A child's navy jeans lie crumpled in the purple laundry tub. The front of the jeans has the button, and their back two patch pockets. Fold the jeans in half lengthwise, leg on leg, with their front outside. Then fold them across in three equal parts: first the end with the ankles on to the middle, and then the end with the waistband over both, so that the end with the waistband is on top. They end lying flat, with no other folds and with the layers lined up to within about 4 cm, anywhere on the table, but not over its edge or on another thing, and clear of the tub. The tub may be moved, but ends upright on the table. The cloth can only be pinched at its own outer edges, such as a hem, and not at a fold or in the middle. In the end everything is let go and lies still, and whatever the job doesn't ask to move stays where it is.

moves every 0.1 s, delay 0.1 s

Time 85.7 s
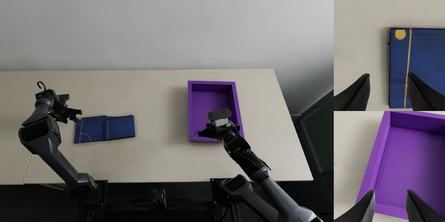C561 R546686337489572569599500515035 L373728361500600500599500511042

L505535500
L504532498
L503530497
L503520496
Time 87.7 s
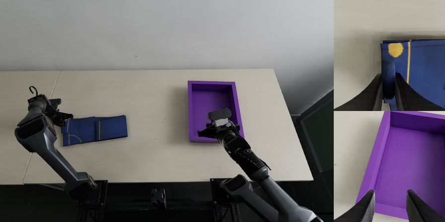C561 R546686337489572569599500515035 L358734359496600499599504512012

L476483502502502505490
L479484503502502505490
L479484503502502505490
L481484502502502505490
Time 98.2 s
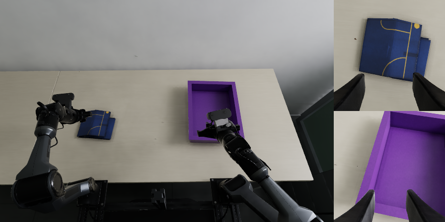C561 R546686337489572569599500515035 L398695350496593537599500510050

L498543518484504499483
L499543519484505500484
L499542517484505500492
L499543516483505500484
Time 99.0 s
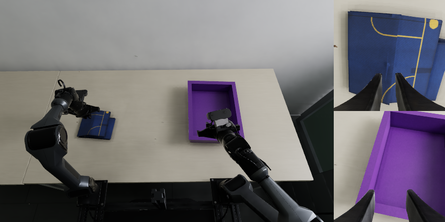C561 R546686337489572569599500515035 L397720364501600506600499504015

L501535500493502500500
L501532499495502501500
L501530499497502501500
L501531497498502501500
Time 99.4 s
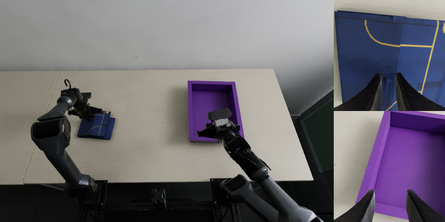C561 R546686337489572569599500515035 L397729365502600500600499503015

L502524494497502501500
L502516494497502501500
L502490494497502501509
L502469494497502501509
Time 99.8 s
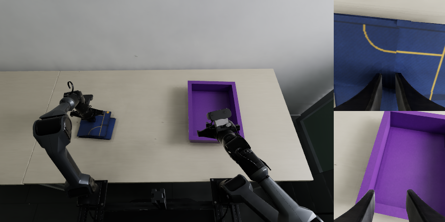C561 R546686337489572569599500515035 L397734366501600500600499503017

L502454490501502501516
L503446486504502501512
L503449479510501501515
L503454472514501501509
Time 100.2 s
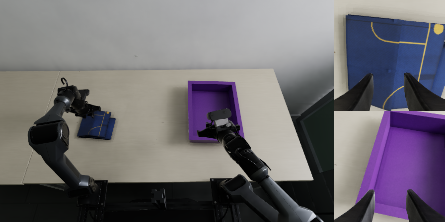C561 R546686337489572569599500515035 L397721365500600504600500502034

L503458467516501500513
L503459470518500500509
L504458472519500500513
L504458473520500500509
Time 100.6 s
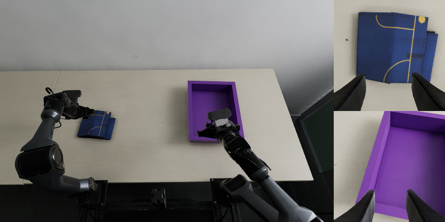C561 R546686337489572569599500515035 L398702355500597525600500501053

L503474481513501500505
L502490491506501500500
L501502497
L501505498
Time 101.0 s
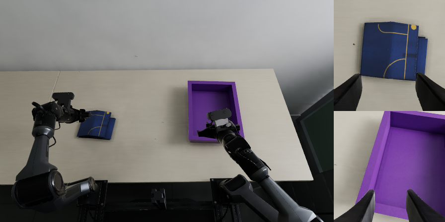C561 R546686337489572569599500515035 L398692350499592540600500501060

L501505498
L501505498
L501504498
L500502499
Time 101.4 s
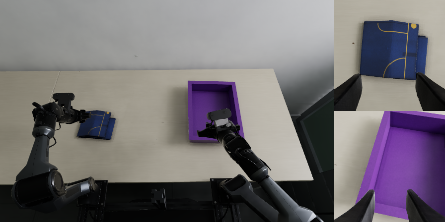C561 R546686337489572569599500515035 L399693349500592539600500501060

hold
hold
hold
hold
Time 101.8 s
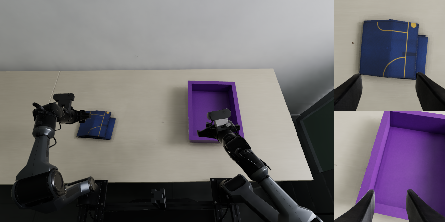C561 R546686337489572569599500515035 L399693349500592539600500501060

hold
hold
hold
hold
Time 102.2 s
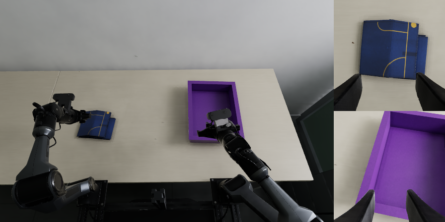C561 R546686337489572569599500515035 L399693349500592539600500501060

hold
hold
hold
hold
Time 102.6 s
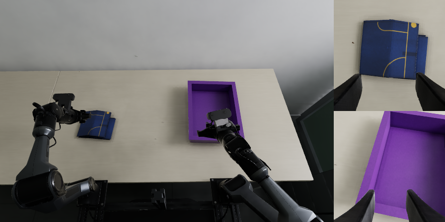C561 R546686337489572569599500515035 L399693349500592539600500501060

done
